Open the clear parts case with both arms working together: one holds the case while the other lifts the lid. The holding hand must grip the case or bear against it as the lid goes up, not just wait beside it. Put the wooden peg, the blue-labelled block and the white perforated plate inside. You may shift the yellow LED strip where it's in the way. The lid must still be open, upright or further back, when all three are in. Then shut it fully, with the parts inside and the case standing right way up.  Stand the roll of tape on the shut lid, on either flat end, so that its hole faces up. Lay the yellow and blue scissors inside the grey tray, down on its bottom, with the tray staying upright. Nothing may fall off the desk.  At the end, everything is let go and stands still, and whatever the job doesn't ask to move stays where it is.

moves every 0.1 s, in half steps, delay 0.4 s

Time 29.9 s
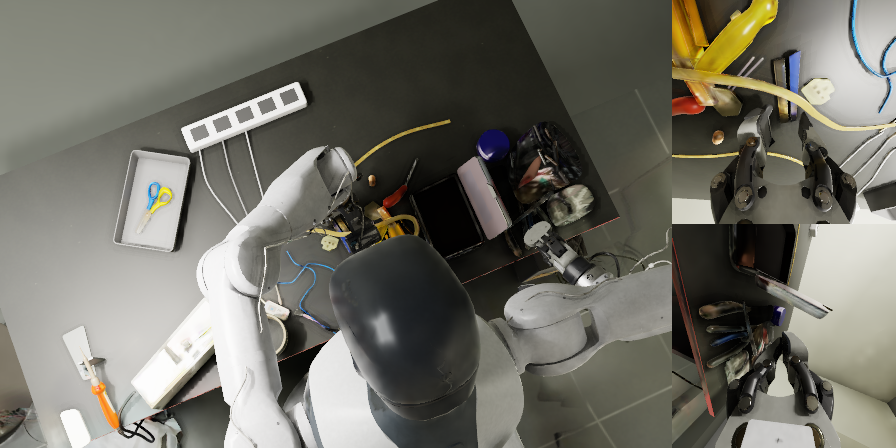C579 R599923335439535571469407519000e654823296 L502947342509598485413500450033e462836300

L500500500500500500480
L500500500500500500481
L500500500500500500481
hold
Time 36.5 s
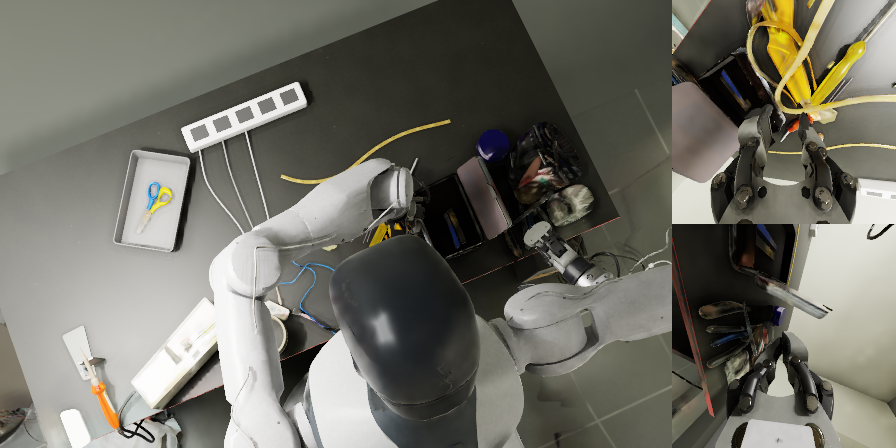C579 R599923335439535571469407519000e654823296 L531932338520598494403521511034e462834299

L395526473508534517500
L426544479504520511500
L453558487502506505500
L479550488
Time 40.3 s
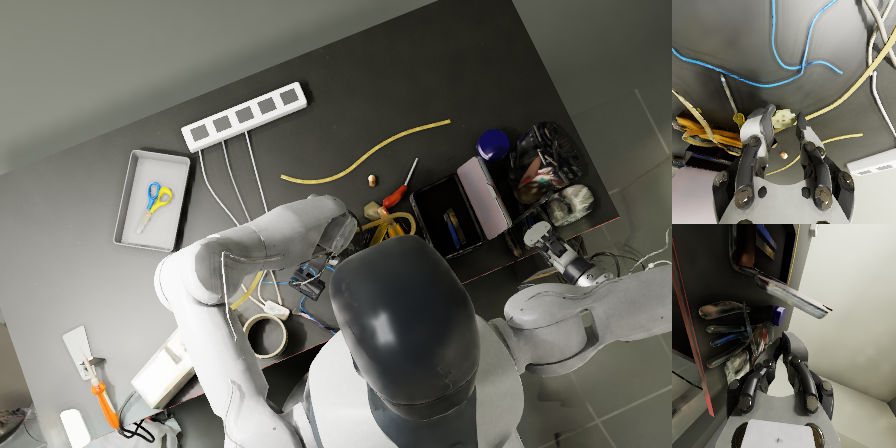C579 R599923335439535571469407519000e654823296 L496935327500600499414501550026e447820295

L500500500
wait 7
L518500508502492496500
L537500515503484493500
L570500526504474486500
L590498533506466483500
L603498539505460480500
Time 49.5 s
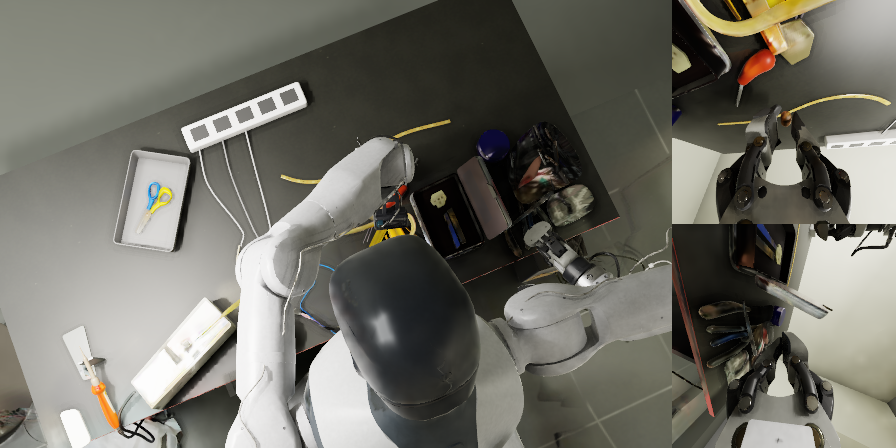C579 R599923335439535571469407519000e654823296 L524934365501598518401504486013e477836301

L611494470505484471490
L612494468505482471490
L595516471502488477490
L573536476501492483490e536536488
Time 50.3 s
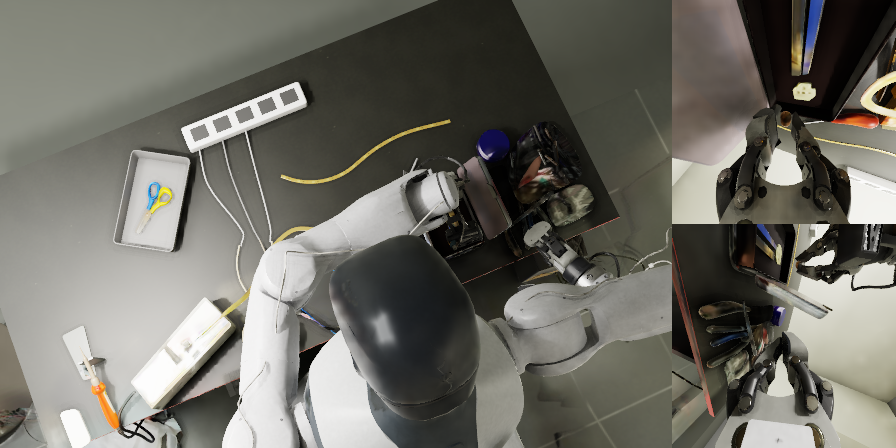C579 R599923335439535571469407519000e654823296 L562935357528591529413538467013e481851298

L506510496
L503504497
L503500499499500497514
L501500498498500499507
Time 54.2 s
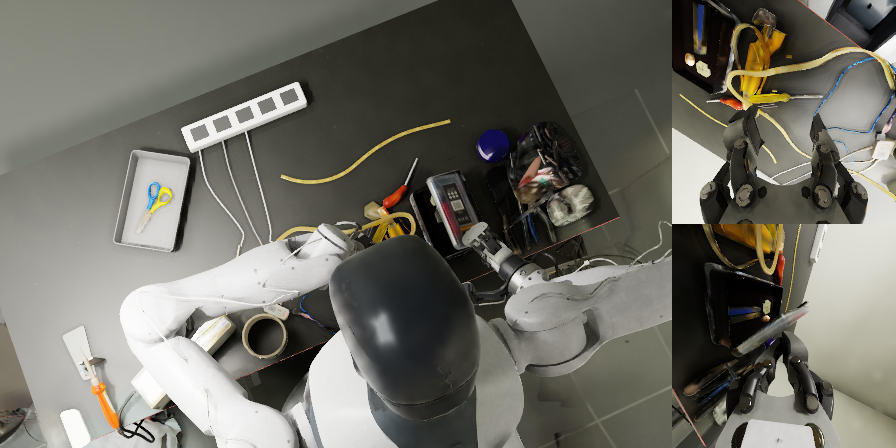C579 R565923333443547567465412531000e653835301 L511927314532594509448526418070e422848275

R486526496494500499500 L417492433483476494514e453466397
R490522498 L416492434484478492510e462464392
R493512501 L418492440485480495513
R496504500 L423492442486478496508
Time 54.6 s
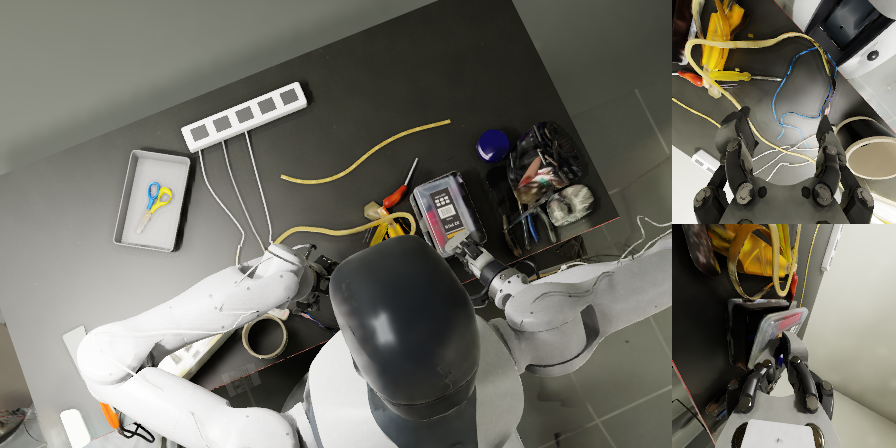C579 R560931330444552565464415538000e651844306 L493925300535594503463517409086e409841257

R513478491498502499500 L437492451489482495510
R529456485 L445494457489484495506
R566464471 L463496474493490497505
R598484464 L480498486496494498500
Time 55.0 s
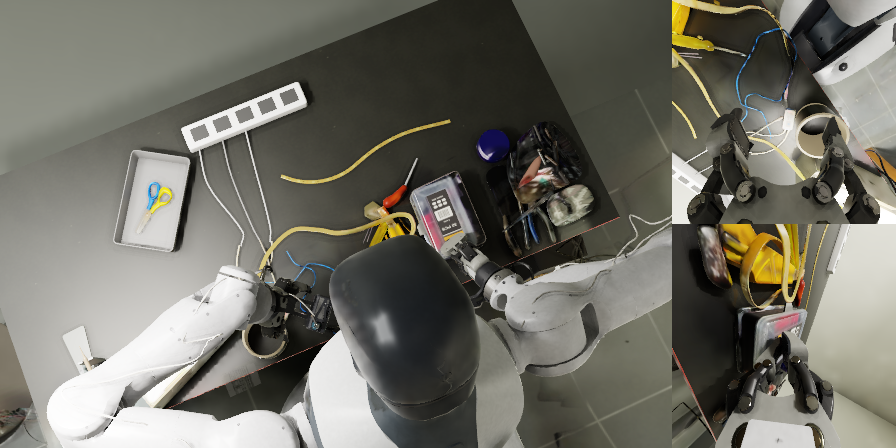C579 R558934330444553564464415539000e650845306 L477924287539592498477507403102e403836237

R617498457 L488498492498496499500
R620500456498500495500 L488498492
R605502463498500495500e494438489 L488498492498496499500e500484491
R592502468499502493500e492456498 L489498490e502484492
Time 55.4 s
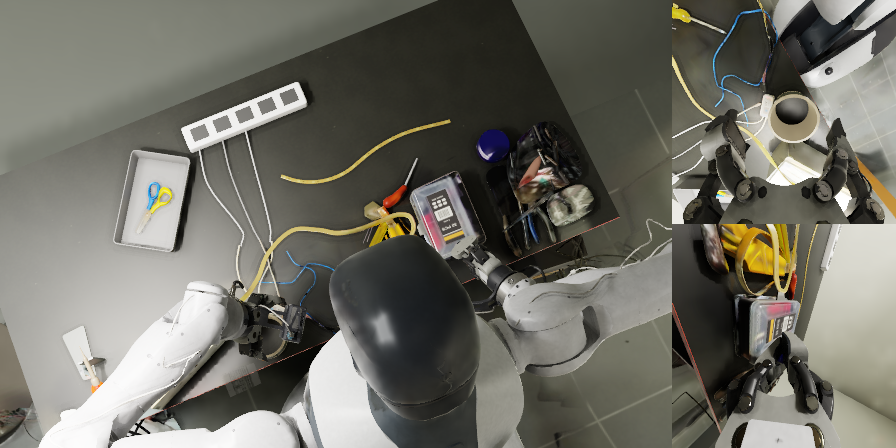C579 R568926325443552564466414539000e653835301 L469923281542591496485502401108e402834224

R557502476 L487498494499496502500
R538502485 L489498495
R517502492 L495500496
R509502495
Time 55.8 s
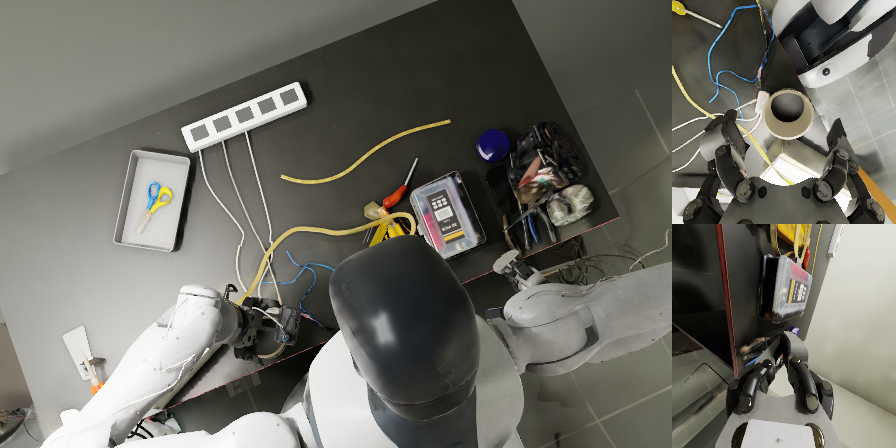C579 R587925318444552564465415539000e653822296 L467923279542590495487501401108e403833222

hold
hold
hold
L499524502499500497500
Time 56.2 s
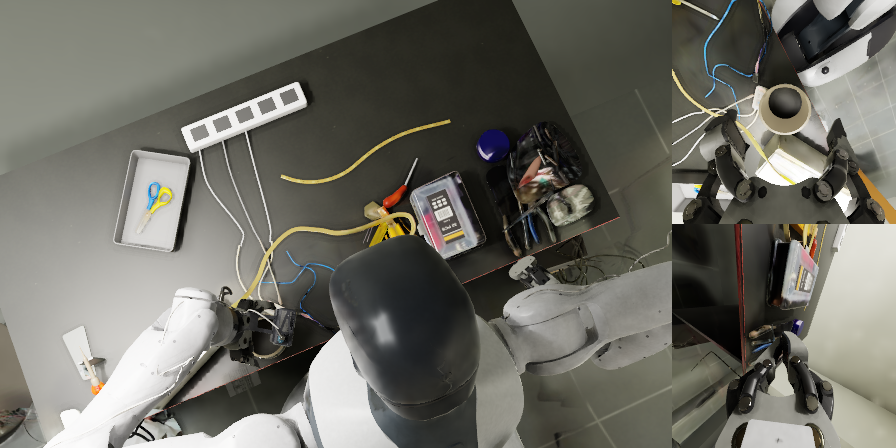C579 R592925317445554564464416540000e653820296 L465923278542591496488500401108e403832221

L498550504
L498564499
L502562496
L502546496
L502532496
L500516500e500498520
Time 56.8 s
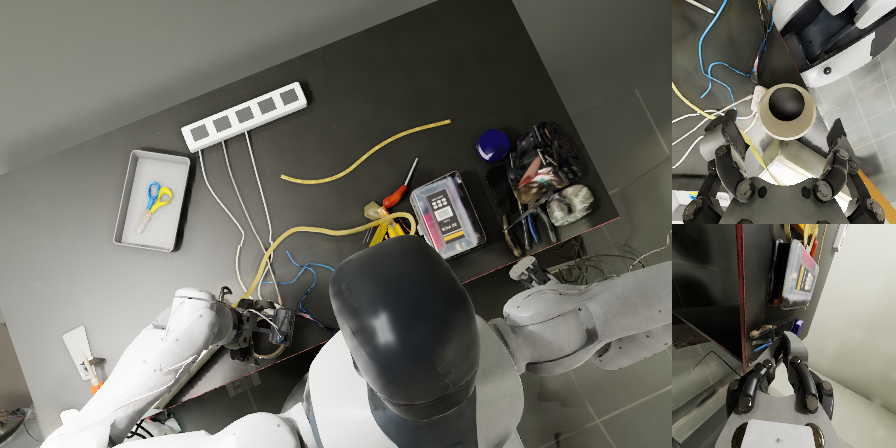C579 R592926316445554564464416540000e653820296 L465930279543590496489501401108e403834223

L500506500e500494515
L499500502500500500460
L501500503500500500460
L501500503500500500460
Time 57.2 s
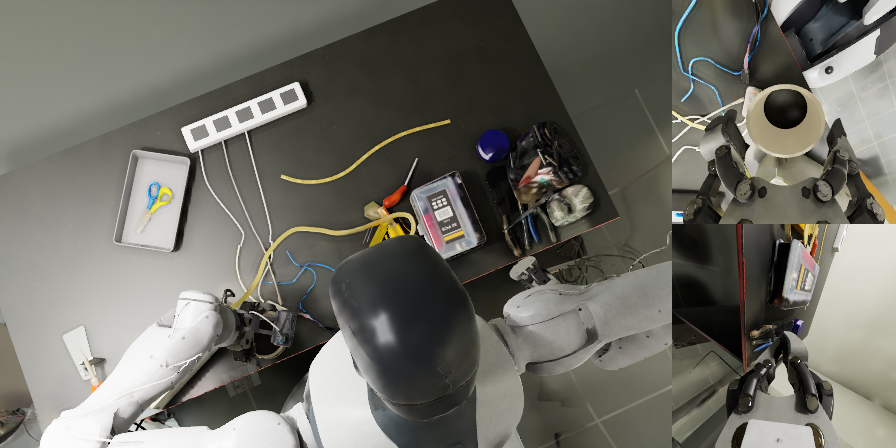C579 R592926316445554564464416540000e653820296 L466937278543590495489500401108e402835227

L499500502500500500460
L499500502500500500460
L501486503
L505470504
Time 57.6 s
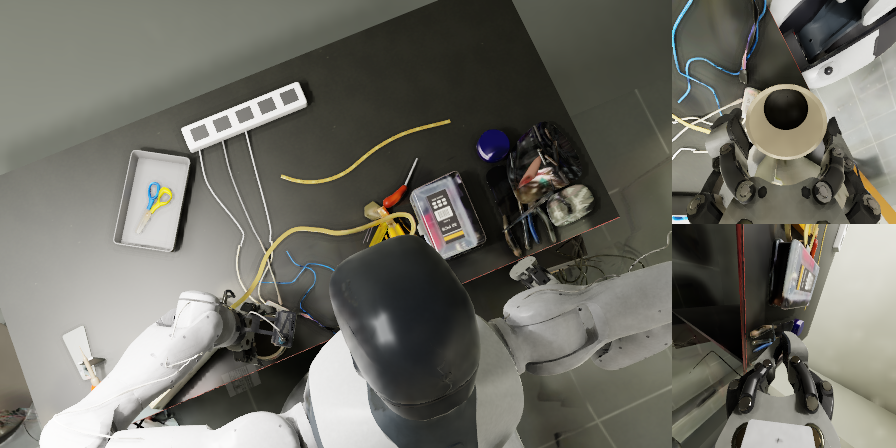C579 R592926316445554564464416540000e653820296 L466937278543590495488500401099e402835228

L510454507
L513446510
L517434517
L519424520
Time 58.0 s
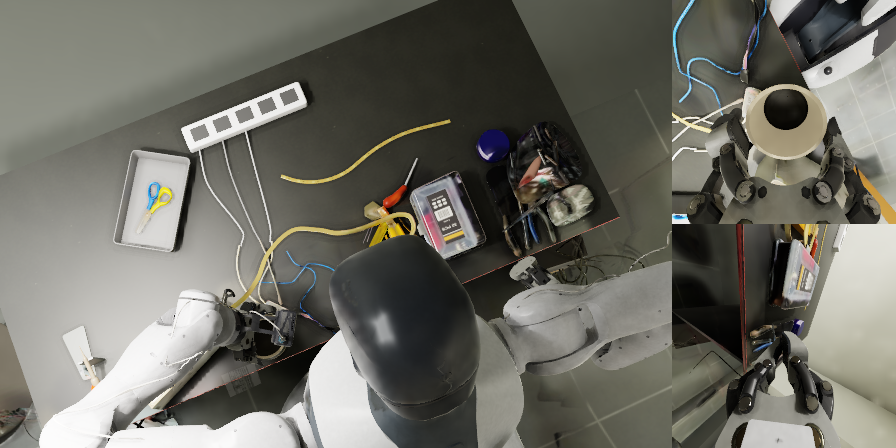C579 R592926316445554564464416540000e653820296 L466935279543590494488499401099e402834228

L513450515
L503482508
hold
hold
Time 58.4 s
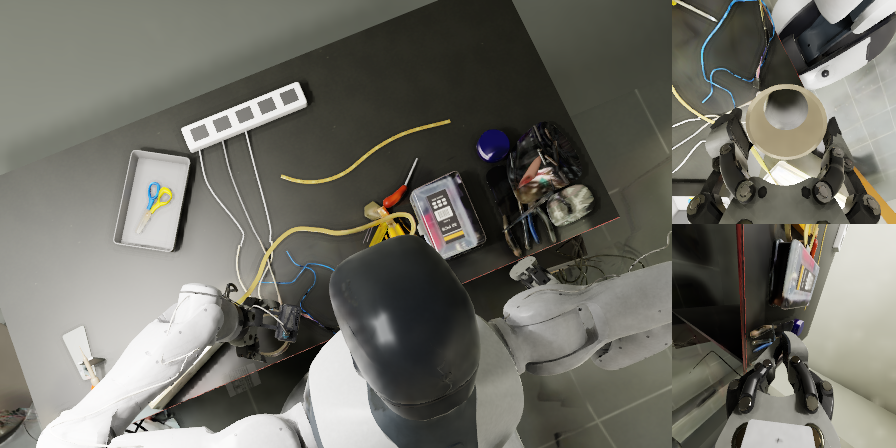C579 R592926316445554564464416540000e653820296 L469923281543590494489499401099e402831226

hold
L515498509
L531498519500498500490
L554498536500496500490
L570498548500494500490
L588496558500492500490
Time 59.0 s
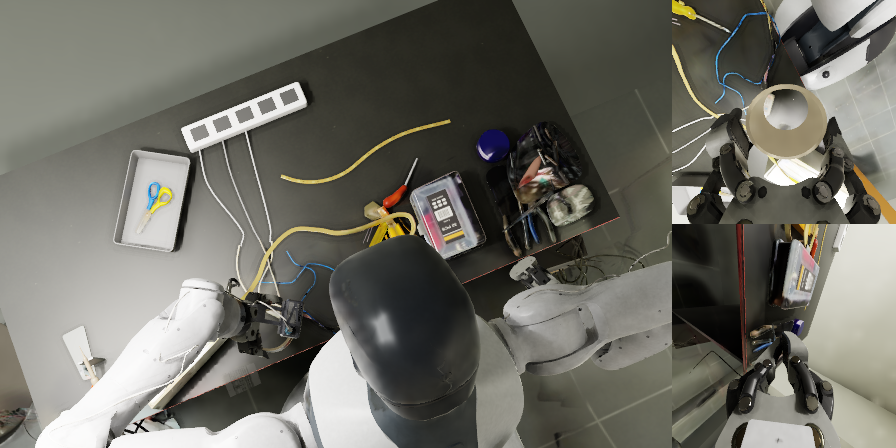C579 R592926316445554564464416540000e653820296 L470920282543590495489499401099e403830229

L597496563500492500490
L603498563499494502490
L603498563499492502490
L605498564500492500490e557530601
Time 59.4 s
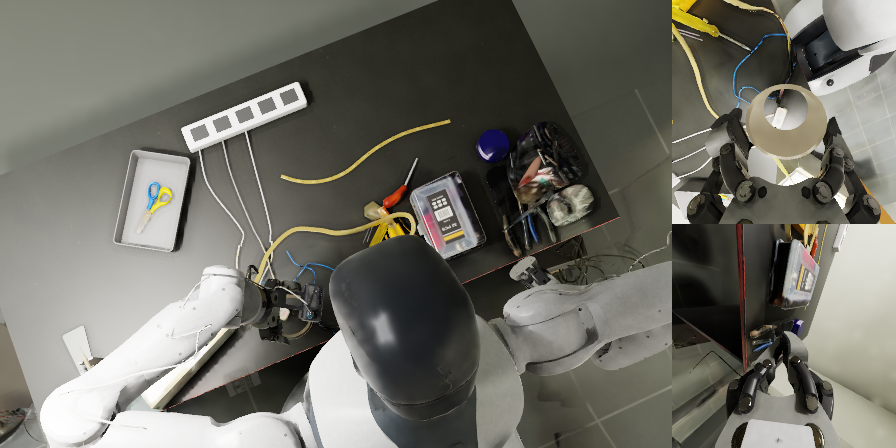C579 R592926316445554564464416540000e653820296 L484920292543590498496500400099e405830245

L602498565501492498490e562538590
L607496565501492498490
L606496567500492500490
L606496567500490500490
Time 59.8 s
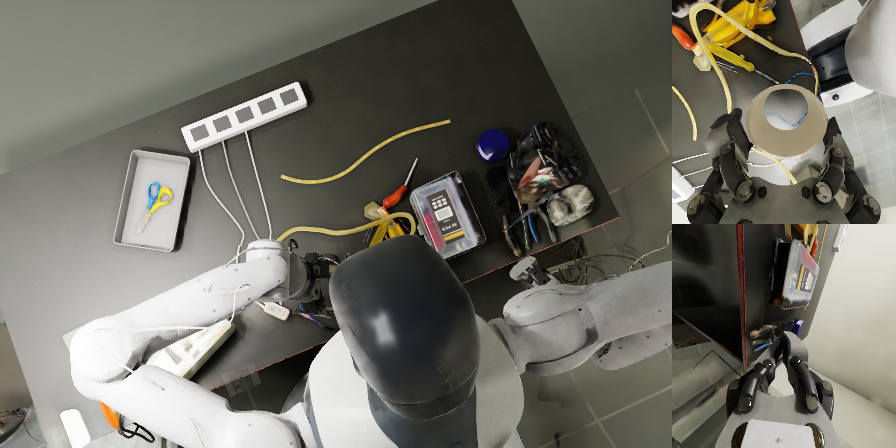C579 R592926316445554564464416540000e653820296 L503919305542591500503499400099e415831268

L606498567501490498490e586540562
L607496565501490498490e590544553
L607496565499490497490
L607496565498490499490
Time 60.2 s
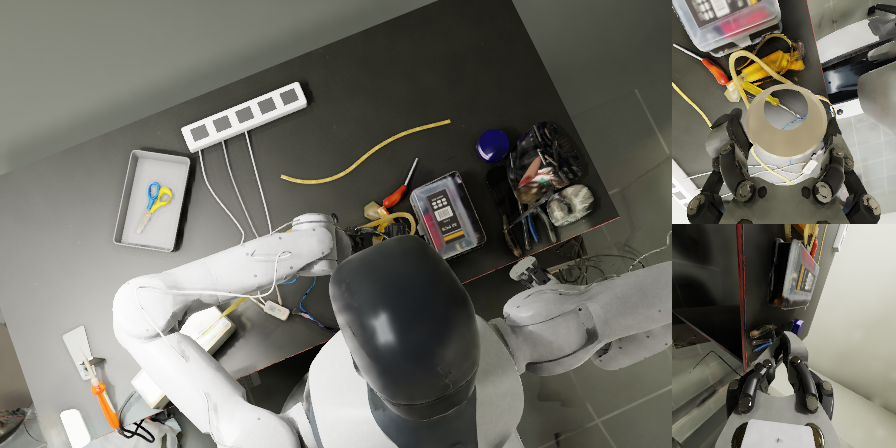C579 R592926316445554564464416540000e653820296 L524919319542591504510499401099e430837284

L606496567500488500490
L598502559500490500490e605530525
L588508552500492500490e600534513
L561520530
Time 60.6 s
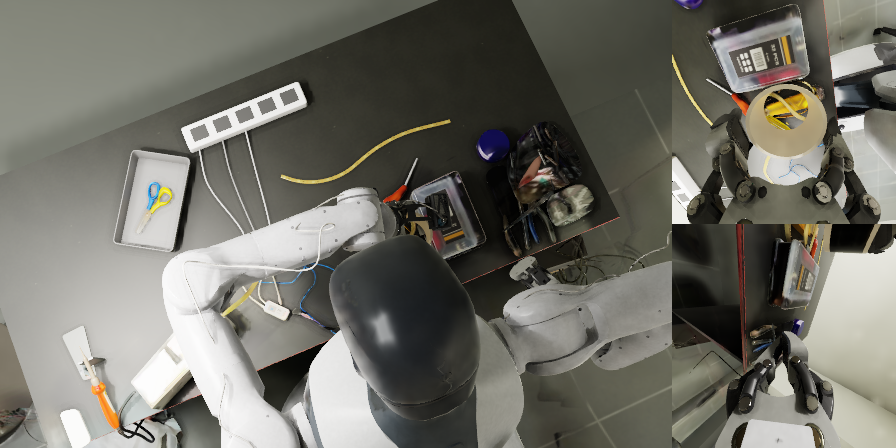C579 R592926316445554564464416540000e653820296 L544919332542590507517499402099e448843294

L536526512
L512526503
L505520498
L501510498
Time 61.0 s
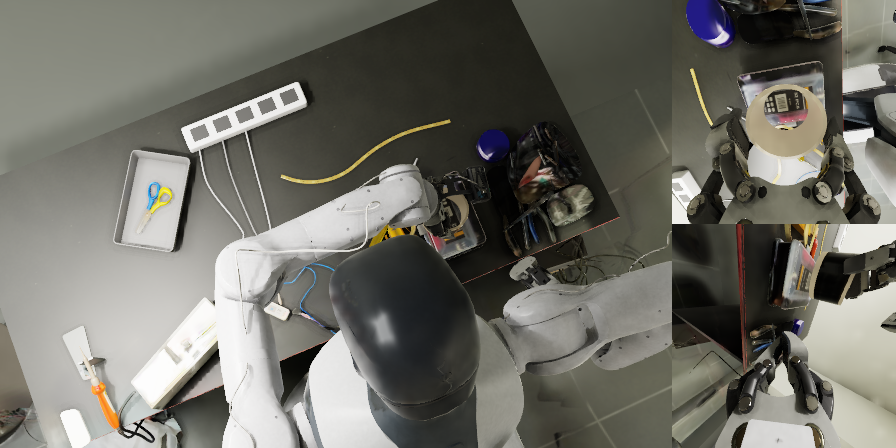C579 R592926316445554564464416540000e653820296 L561920343542590509523500403099e465847298

L502504496
hold
hold
L503502499501500498519
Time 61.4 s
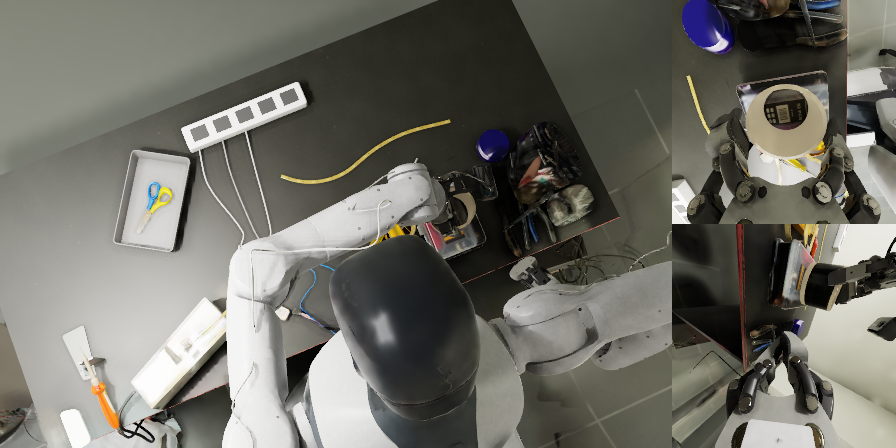C579 R592926316445554564464416540000e653820296 L562924343541591509523500403099e469849298

L503502499501500498519
L498502499500500500516
L498500499
hold
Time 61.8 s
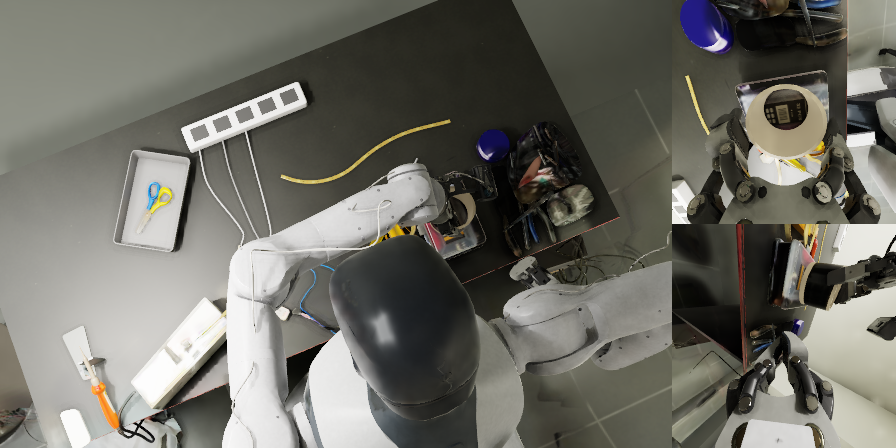C579 R592926316445554564464416540000e653820296 L562924343542590510523500403099e469849298

hold
hold
L496478500
L492456498
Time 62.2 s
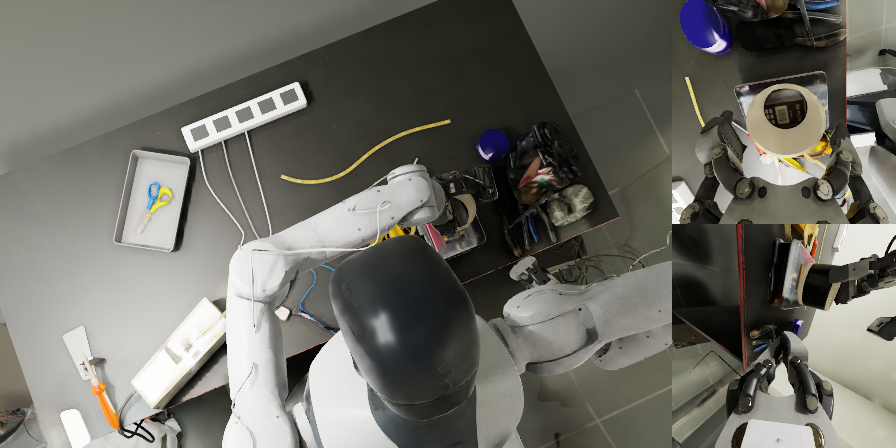C579 R592926316445554564464416540000e653820296 L562924343542590509523500403116e469849298

L487434499
L483426494
L474412490
L466404488e453476496
L478438494e471492495
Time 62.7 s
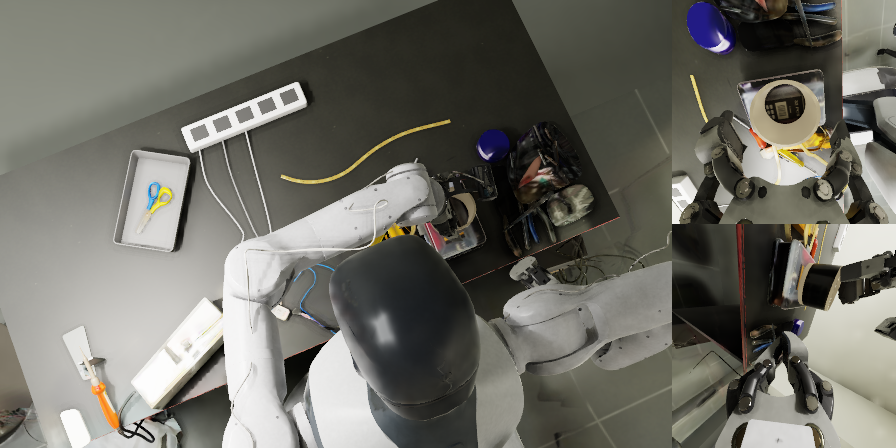C579 R592926316445554564464416540000e653820296 L560917342542591509523499403116e466846299

L496478498
L501500498
hold
hold
